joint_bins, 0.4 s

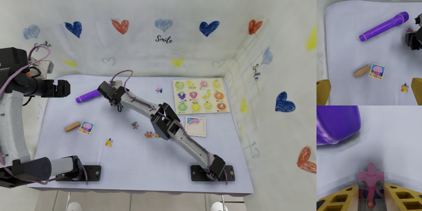R joints 55 157 142 -50 22 39, 399 156 13, 53 10 -84, 20 -98 1, 28. L joints 12 76 97 -84 6 10, 268 352 308, 47 0 -89, 1 -100 1, 94. Camera -114 -46 907, 46 -1 -89, 0 -100 1

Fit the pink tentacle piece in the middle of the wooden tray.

128 117 127 117 127 130 61 128 128 128 128 128 128 255
